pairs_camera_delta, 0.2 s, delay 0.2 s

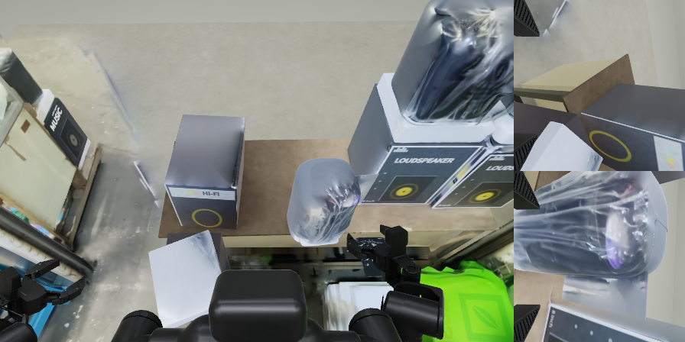R 344 193 1028, -22 -34 91, 96 -22 15, 108. L -565 303 987, 39 -29 88, 89 38 -26, 108. Camera 1258, -1 -53 -85

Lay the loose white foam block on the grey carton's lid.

L: position x=+22 y=+23 z=+7 rotation rx=-3.9 ry=+6.4 rz=-4.6
